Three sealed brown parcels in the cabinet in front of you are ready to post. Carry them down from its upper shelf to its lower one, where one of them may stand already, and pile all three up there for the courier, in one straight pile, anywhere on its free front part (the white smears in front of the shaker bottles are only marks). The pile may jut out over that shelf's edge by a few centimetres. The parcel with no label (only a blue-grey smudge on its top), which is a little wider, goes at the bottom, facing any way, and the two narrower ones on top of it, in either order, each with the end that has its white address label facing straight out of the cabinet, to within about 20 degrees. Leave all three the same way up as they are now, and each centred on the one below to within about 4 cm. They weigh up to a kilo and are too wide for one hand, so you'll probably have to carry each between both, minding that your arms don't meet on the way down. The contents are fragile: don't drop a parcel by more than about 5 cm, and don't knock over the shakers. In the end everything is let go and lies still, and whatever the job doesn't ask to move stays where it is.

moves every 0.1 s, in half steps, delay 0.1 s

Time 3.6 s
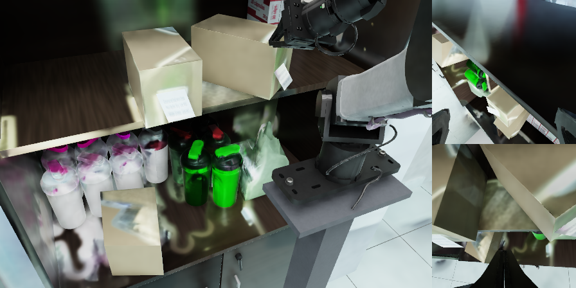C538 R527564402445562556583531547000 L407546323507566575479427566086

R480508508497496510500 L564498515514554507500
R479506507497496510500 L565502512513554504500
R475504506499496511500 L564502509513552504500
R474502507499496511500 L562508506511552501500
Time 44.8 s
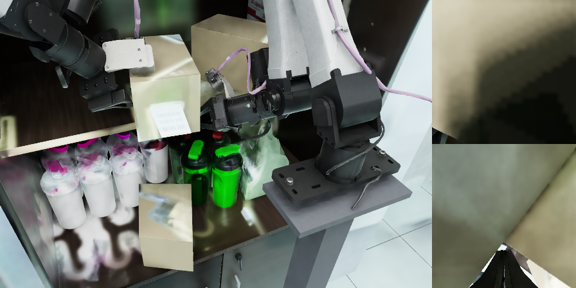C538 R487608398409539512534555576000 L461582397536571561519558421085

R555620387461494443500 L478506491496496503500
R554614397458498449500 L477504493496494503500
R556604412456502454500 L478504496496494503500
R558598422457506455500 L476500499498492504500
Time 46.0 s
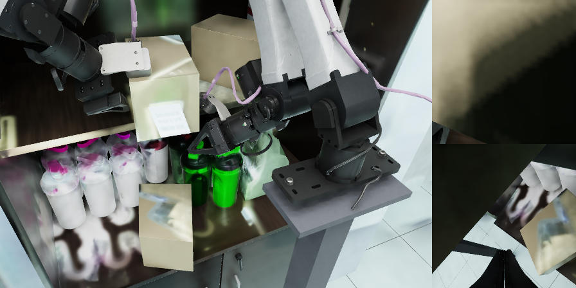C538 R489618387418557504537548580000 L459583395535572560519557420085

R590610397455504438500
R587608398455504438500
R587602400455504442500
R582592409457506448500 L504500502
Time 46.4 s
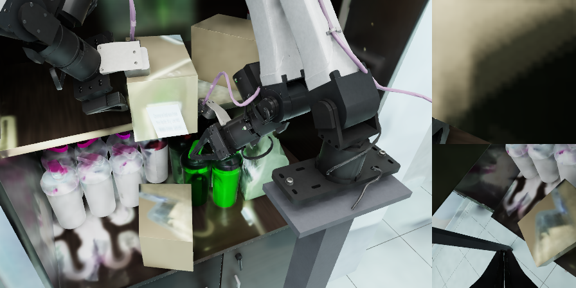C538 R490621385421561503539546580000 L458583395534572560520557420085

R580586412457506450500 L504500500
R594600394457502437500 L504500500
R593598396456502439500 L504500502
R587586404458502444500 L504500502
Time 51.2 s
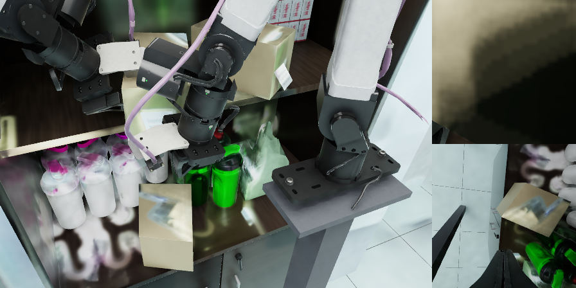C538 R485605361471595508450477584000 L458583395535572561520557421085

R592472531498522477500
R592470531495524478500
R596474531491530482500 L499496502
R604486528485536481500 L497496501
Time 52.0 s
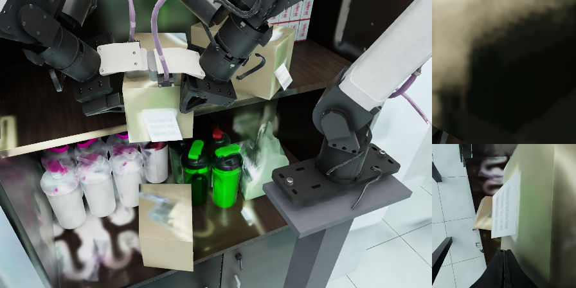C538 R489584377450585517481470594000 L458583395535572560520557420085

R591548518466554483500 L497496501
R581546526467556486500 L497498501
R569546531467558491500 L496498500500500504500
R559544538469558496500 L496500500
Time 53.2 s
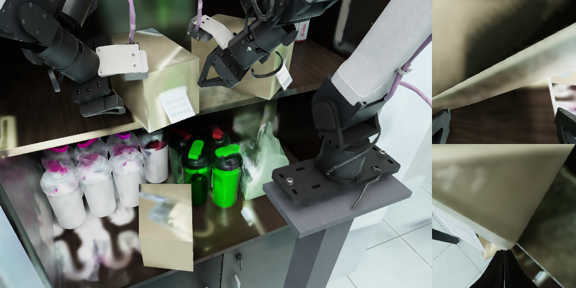C538 R494583400433570526538503592000 L457584394532574559518556420085

R511528514477522507500 L505492507
R515532510475518506500 L505490507
R516536508473518505500 L505492507
R517538506474518503500 L505490507
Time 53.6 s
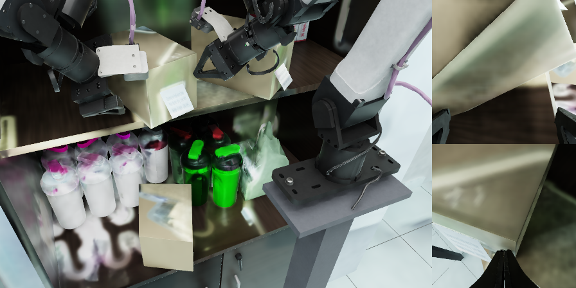C538 R492581404427563527541508591000 L457584394532574559518556420085

R518540500474516498500 L505492507
R521542499472516498500 L505494504
R521544499471516499500 L505494504
R519546498472516498500 L503496504
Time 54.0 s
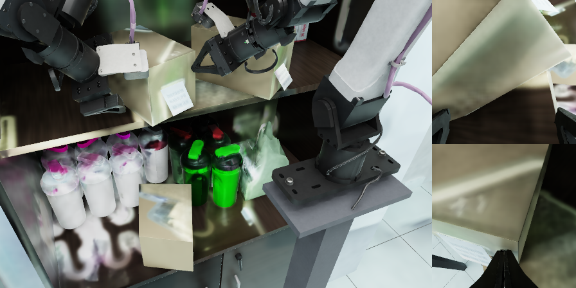C538 R490579406424558528542512590000 L458583394533573560518557420085

R521548494472514493500 L503496504
R523550489473514491500
R524552487472512489500
R527552486473512487500
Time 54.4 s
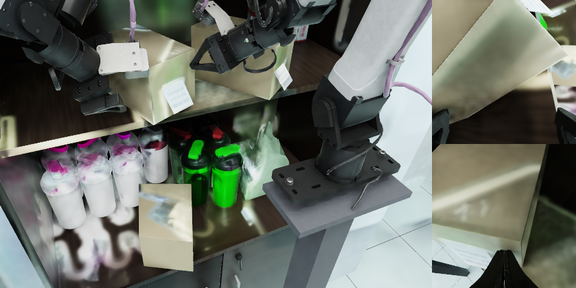C538 R490578407422556528542513590000 L458583395533573560519557420085

R527554486473512487500
R527552486475512488500
R523544485478510487500
R520536485484508488500
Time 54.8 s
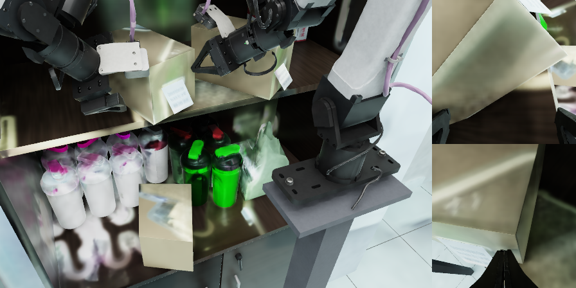C538 R491581407423558527545518587000 L458583395533573560519557420085

R516528486487504489500
R512522488490502493500
R506514492494500495500
R504508495
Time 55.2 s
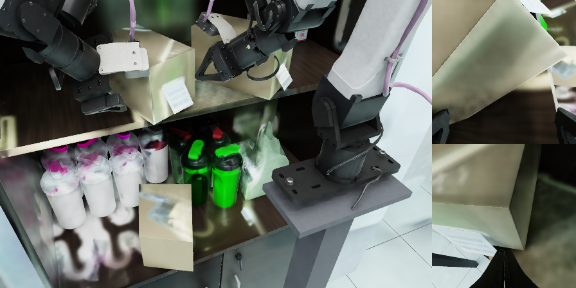C538 R493585405427563526548521585000 L458583395533573560519557420085

hold
hold
R497496501
R497496501
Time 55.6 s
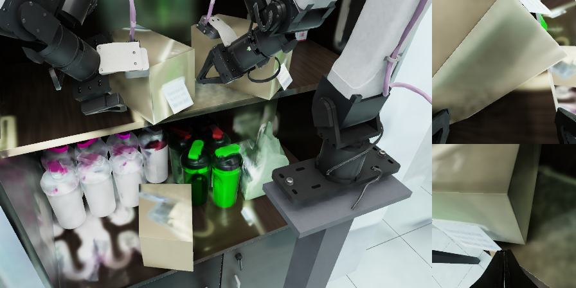C538 R493585405427564525548521585000 L458583395533573560519557420085

R497496501
R497496501
R496496503
R497496501
R499496502
R499496502
R499488511513498506500 L499496506504488495500
R499480520521496512500 L498494513506476492500
R508478529531496518500 L498494513510464489500
R514478531537496520500 L499496511511456487500
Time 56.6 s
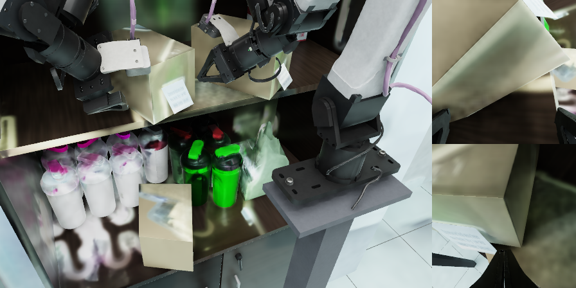C538 R494584407425560529547517586000 L458582396531571563526557422085

R508478539540498522500 L498502508511452486500
R498470546544500524500 L496508505511448486500
R484472546544498524500 L495512502509450486500
R478474540542498523500 L494516499508450488500
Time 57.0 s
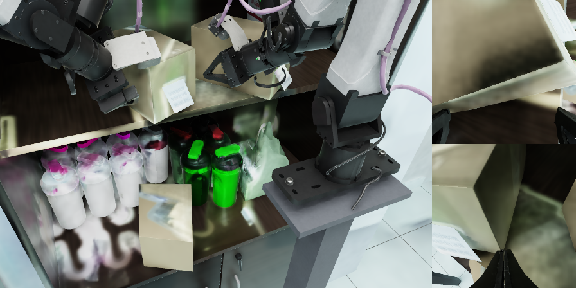C538 R496585412422549538547508588000 L461580397522565572546558433085

R467484540528500516500 L493518496506464492500
R457490539517502511500 L492522494502476496500
R446482534511502510500 L493522496500486500500
R443476530509500509500 L496522498498492504500
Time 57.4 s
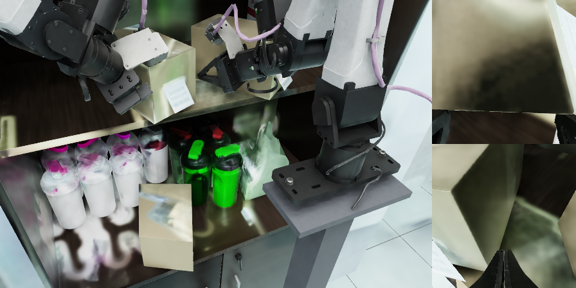C538 R491587416419543540545503589000 L462580397517562577557558441085

R454478509505496509500 L508506506504496497500
R462486486498488508500 L522490515508500493500
R474502458485484504500 L528482507511510492500
R481514438475482497500 L536476500511520492500
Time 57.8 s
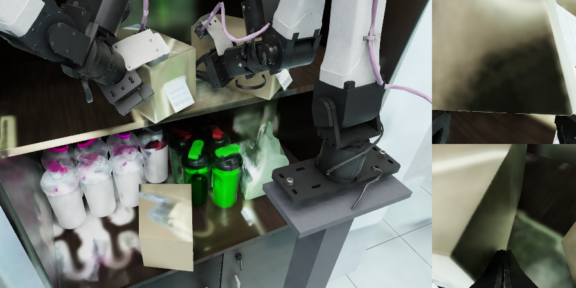C538 R488586417419542542546502589000 L462581398516562577557558442085

R489512417471480490500 L536478486510530494500
R496510398469478485500 L535478473509540495500
R500508386470474483500 L535480459507546495500
R503510384472472480500 L535478450504550495500
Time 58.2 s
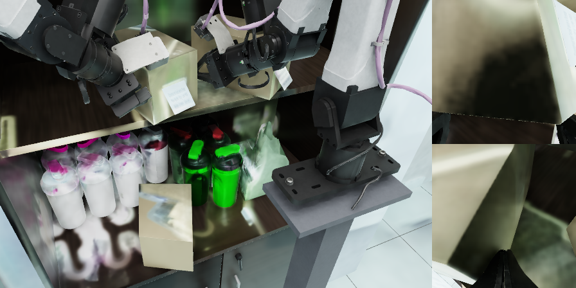C538 R490586411423551539547505588000 L463581395522563575549559436085

R502506387477470480500 L533476451504550495500
R502504390479470479500 L533476450504550495500
R495500411485474486500 L529478459504540495500
R489494435489478495500 L525480468504528495500
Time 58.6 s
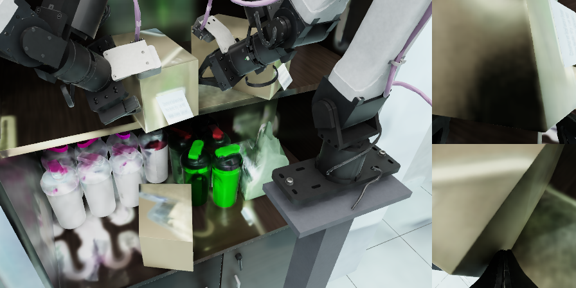C538 R492584401427561531542504591000 L462582390532565569537559428085

R492502461492486498500 L510492474501518498500
R496506476493492496500 L496504476497510501500
R502504487496490498500 L485512475494506504500
R509504495498490499500 L474520472491504509500
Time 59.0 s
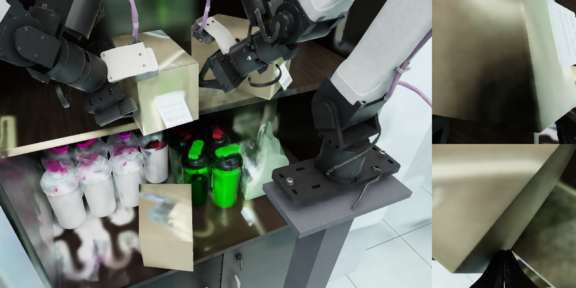C538 R493584399428563530541503591000 L463581389534565568535558427085

R498502517498488499500 L467520486490502511500
R487500531498488499500 L467520495489500514500
R479496539499488497500 L464520505489496514500
R481488531502492501500 L471518504491496514500
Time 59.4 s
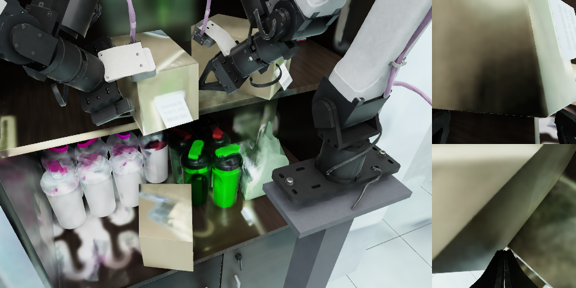C538 R492586402428565525536504593000 L461580390534566567534558426085

R485488526502494501500 L473526500489496513500
R488492521 L470536497489496514500
R489494522 L471536499489496514500
R489492522 L471534499489496514500
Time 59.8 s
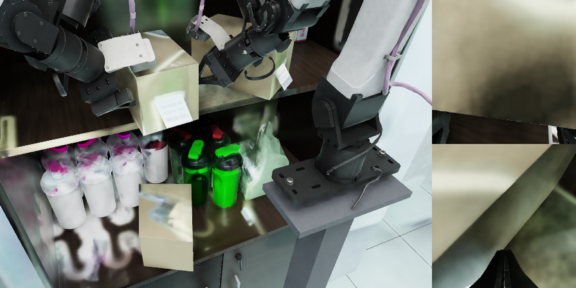C538 R491586406428565525535502594000 L460579393533566568534559427085

R490494520 L474532498489496513500
R488492521 L476530499489496513500
R489492522499496502500 L476530499491496514500
R489492517 L478530496492498512500
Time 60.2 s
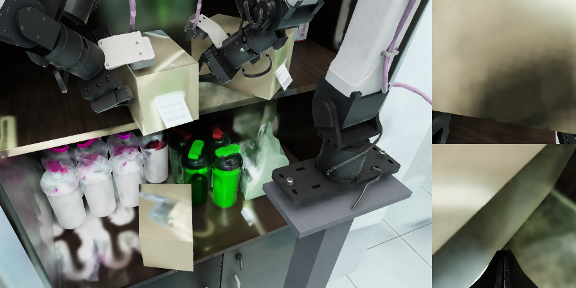C538 R490586408429566524534503594000 L460579395531567568534558427085

R493492510 L478530494492498512500
R496494503 L480530490492498512500
R496494503 L480530490492498512500
R496494503 L480528490493498510500
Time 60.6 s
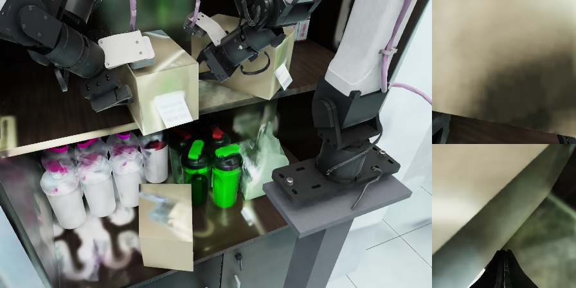C538 R489586409428566524534502594000 L459579395531567568534559427085

R496494503 L480530490493498510500
R496494503 L481528489491498509500
L483522489492498507500
L487516489495498506500
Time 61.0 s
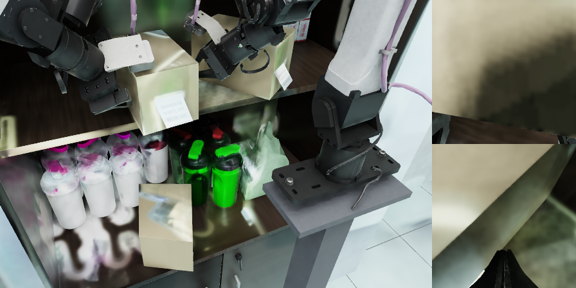C538 R489585410428565523533503594000 L458581395529569566532558425085

L492510494
L495508496
L498506495
L498506495
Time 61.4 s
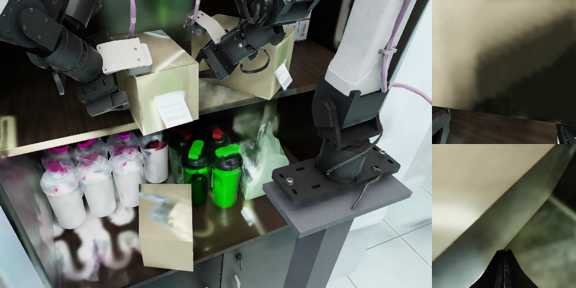C538 R489585410428565523533503594000 L457582394527570566532558425085

L500506496
L499504497
hold
hold
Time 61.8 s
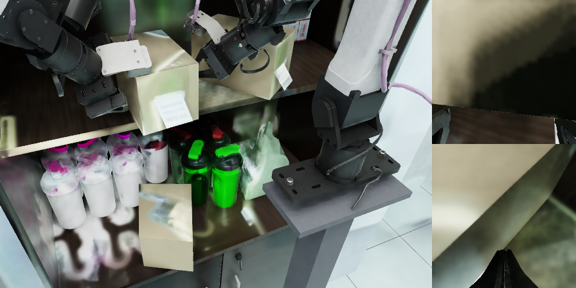C538 R489585410428565523533503594000 L457583394527571565532558425085

R495502515504496497500 L501498512499494497500
R490502531508490493500 L500496522499486497500
R480498523506488496500 L513486528503490495500
R471494504504488500500 L526476533506494492500
R472494480500486504500 L538466527511500487500
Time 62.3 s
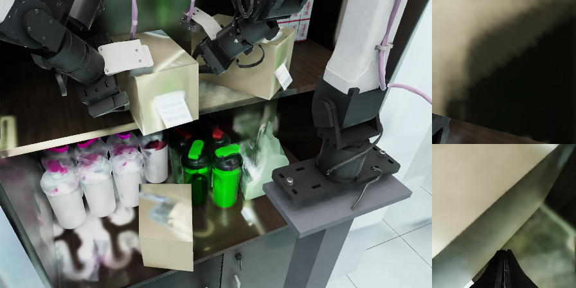C538 R486584415428565523530500595000 L457583396525571566534557426085

R472494471496484507500 L545456526512504484500
R476492475496486507500 L543454521514504485500
R478492481499488506500 L540454522514504485500
R479492474495488506500 L544448524515508483500
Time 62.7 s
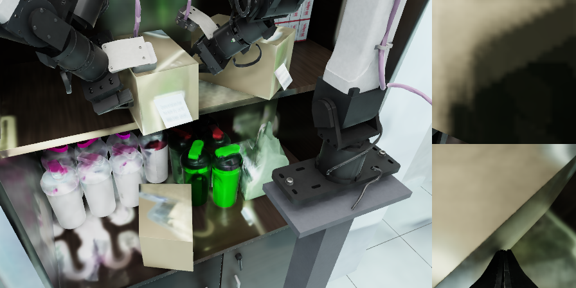C538 R485584413427565520528501596000 L458583397526570567535558426085

R480490468492486507500 L547442523516510481500
R481482462488484510500 L548430515520514477500
R482472455485482513500 L549420508525518472500
R483470443481478515500 L550416498527524467500
R483468434478476518500 L551412487529530463500
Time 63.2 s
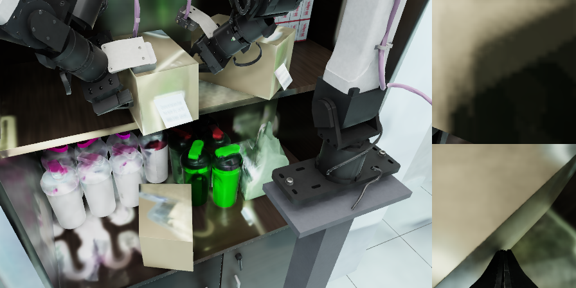C538 R485583412426565518527504596000 L459582396529568567535558427085

R482470440481478517500 L548414492527528467500
R483476452486480515500 L543422499525522472500
R483478461489484513500 L537430502520516477500
R484478465492484512500 L532436502519514480500
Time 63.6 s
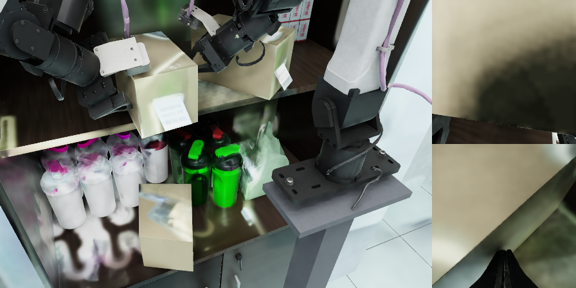C538 R485582409425565512524511596000 L459581393537564567534558426085

R485480466495486511500 L529440501516512481500
R486480469495486511500 L526444502515510483500
R489482472496488509500 L521448502513508486500
R491484478498490508500 L516452503512506488500
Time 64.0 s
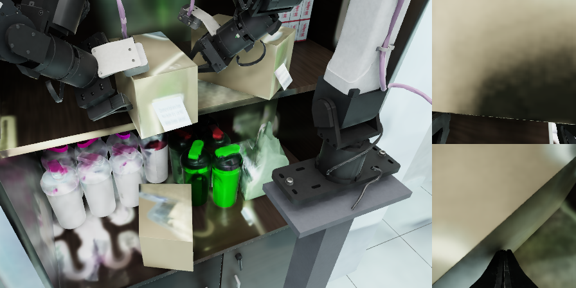C538 R486582408424564511524512596000 L459581392539563567534558426085

R492486480498492508500 L515454505510506489500
R492486480498492508500 L515454505512506490500
R490486480498492508500 L518456504512506490500
R492486480498492508500 L518456504512506490500
R492486480498492508500 L518456504510506489500
R492486480498492508500 L518456504510506489500
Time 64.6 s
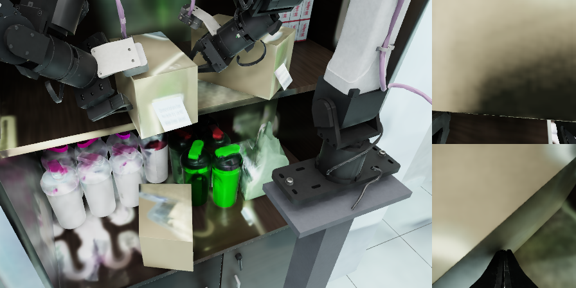C538 R486582408424564510523512596000 L459581392539563567534558426085

R492488480499492506500 L517458506510506489500
R491490482499492506500 L516464508509504491500
R493494483497492505500 L514470509508504493500
R492496485498494504500 L514476509508502493500
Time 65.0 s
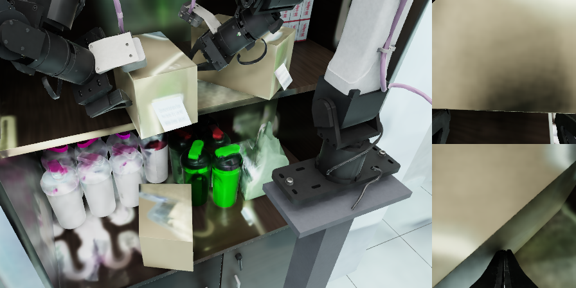C538 R486581408423563510523512597000 L459579392541561568535558426085

R492498485498494504500 L514476509508502493500
R494498486498494504500 L512476508508502493500
R493498488496494503500 L512476508507502495500
R492498489496494503500 L511478510507502495500
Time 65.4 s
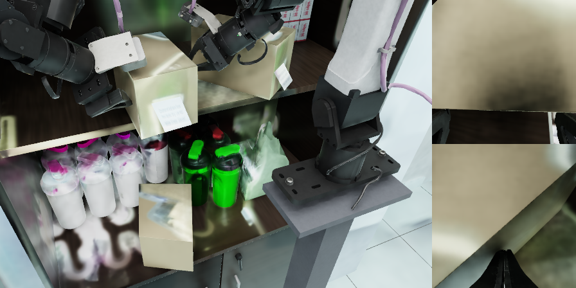C538 R486581407423563510522512597000 L459578392541561568535558426085

R492498489496496503500 L511478510507502495500
R492498489496496503500 L511478510507502495500
R492498489496496503500 L511480510507502495500
R494498490496496503500 L511480510507502495500
R494498490496496503500 L511480510507502495500
R494498490496496503500 L511480510507502495500
R494498490496496503500 L511480510507502495500
R492498489496496503500 L511480510507502495500
R494498490496496503500 L511480510507502495500
R494498490 L498486499504500497500
R493498492 L486492489500500500500
R495500493 L486478482499496493500
R495500493499496502500 L487470476495494487500
R495500496 L490466471490488480500
R497504496 L487468467485484477500
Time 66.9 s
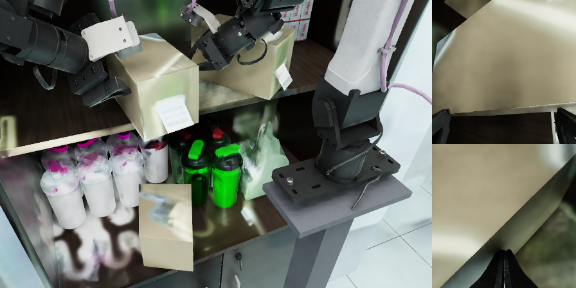C538 R485580406421561508520513597000 L460567389548553570541558429085

R491502496502498501500 L490476466481480475500
R486500493501496503500 L492486467478480476500
R479502498503494499500 L496522467470478483500
R482508514504496495500 L495568469460476491500
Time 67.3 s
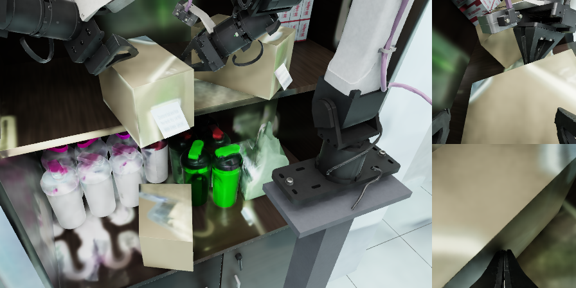C538 R480578400418557499510516598000 L466549387557536574554551433085

R491512527506502492500 L485600475458478504500
R492514534509504491500 L480604481459476507500
R493516537510504489500 L473604487462474510500
R493516537508504488500 L473606487461474512500
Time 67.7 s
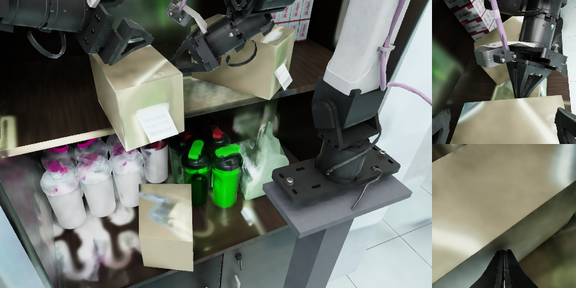C538 R478578399417555494504516599000 L470547385560533572559542431085

R497516538508506488500 L470610488463476516500
R504518538509510486500 L464610491464476518500
R506518538509514486500 L462612495465476521500
R506518538507514486500 L465614494464476520500
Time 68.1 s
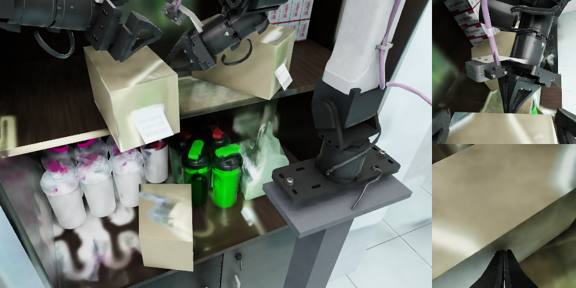C538 R476577399417555492500516599000 L473545383562530572563536431085

R506518538507514486500 L468614493464476520500
R505518540507516486500 L467614495465476521500
R507520541507516486500 L462616497466476524500
R508520542507516486500 L455618500469478527500
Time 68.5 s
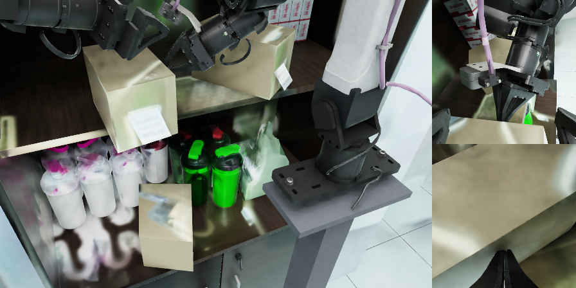C538 R475577398417555491499516599000 L476544382563529572565531431085

R509520545507518486500 L453622501467478531500
R509520545507518486500 L451624501467480531500
R509520545507518486500 L451626501466480533500
R510520543507518486500 L451626501468480533500
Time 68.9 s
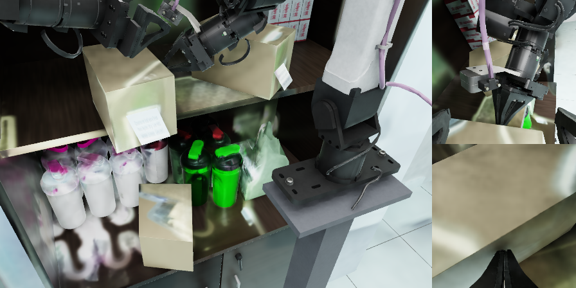C538 R474577399417555490499516599000 L475544383562528573566531432085

R513518537509516486500 L455620496469482532500
R514516531508516488500 L460604491471486528500
R514514527507512490500 L467576491478490523500
R510510520506510492500 L477548493483494516500
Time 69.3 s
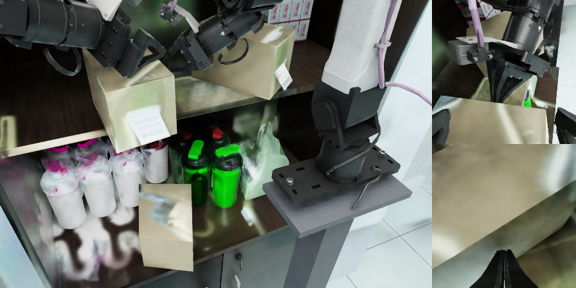C538 R475579401419558495504514599000 L472556383554541573568530433085

R509508513504506495500 L484534492488496512500
R506504510 L490524493492498507500
R503502504 L496514494496500505500
L499506497
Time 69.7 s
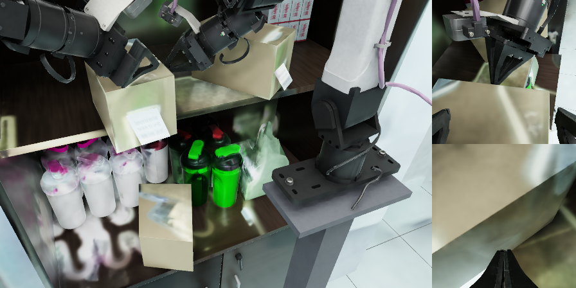C538 R476580403420560498507512599000 L470559382551546573568530433085

hold
R500502496
R500502496 L503498499
R500502496 L502496501
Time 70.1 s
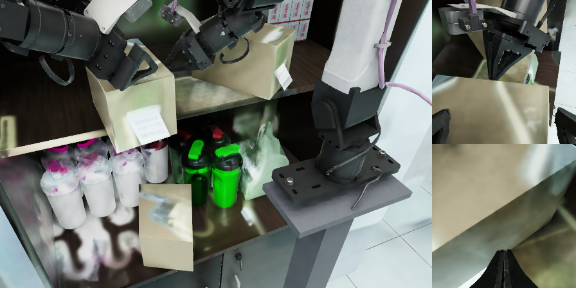C538 R476580404420560499507511599000 L470560382551547572568531433085

R500502496
R500502496
R500500496
R500500496
R500500496
hold
R501508485
R501516476
R501520470
R495516473
R487502485
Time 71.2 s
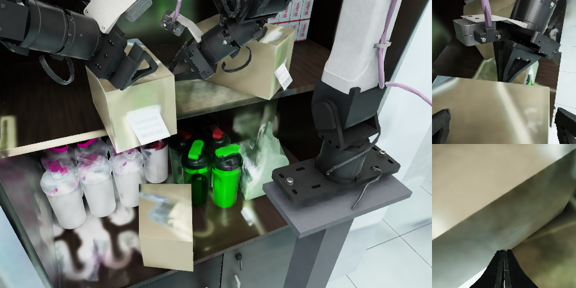C538 R477584399421561496506514599000 L470559382551546573568531433085

R481494498505502503500
R480490504506504501500
R479492506504504500500
R479492503
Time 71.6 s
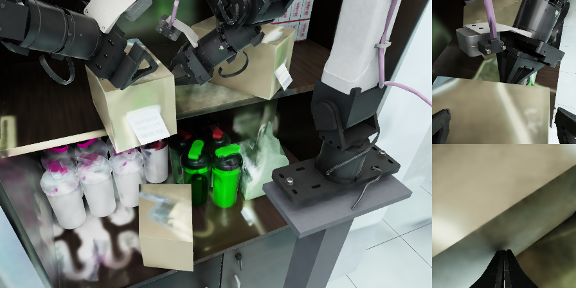C538 R475584398420561497507513599000 L470559382551546573568531433085

R475492501
R473492500
R471492499
R475490501
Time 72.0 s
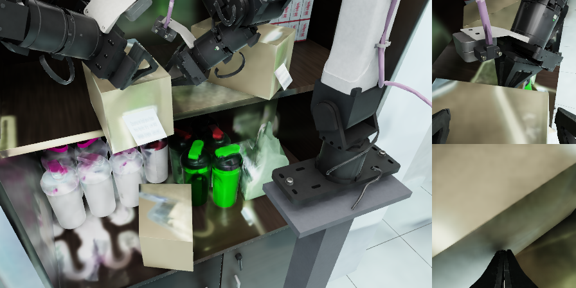C538 R473585397421561498508513599000 L470559382551546573568531433085

R479488501
R483488503
R483488503
R483486503
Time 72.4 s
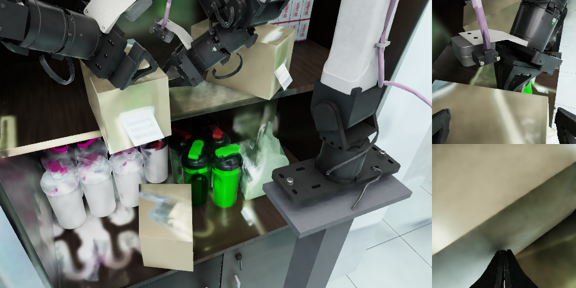C538 R473585397421561498508514599000 L470559382551546573568531433085

R483486503
R485488504
R488490505
R493492505
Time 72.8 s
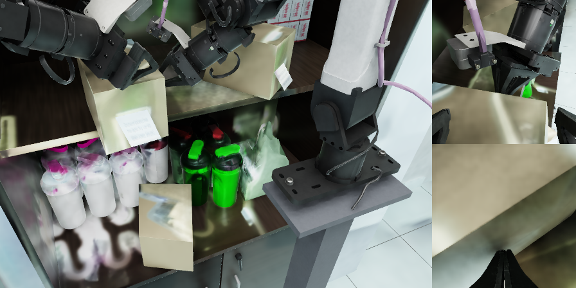C538 R471584397421561498507513599000 L470559382551546573568531433085

R496492505
R497492505
R498492504
R498494504
R499496502
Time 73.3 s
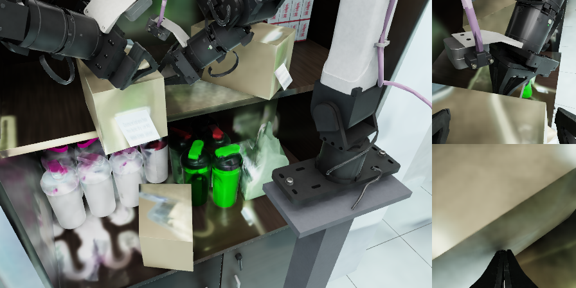C538 R471584397420561498507512599000 L470559382551546573568531433085

hold
hold
R513498506 L483508481498502508500
R524498510 L466516461498504517500
R532498516500500500500 L447524445498506526500
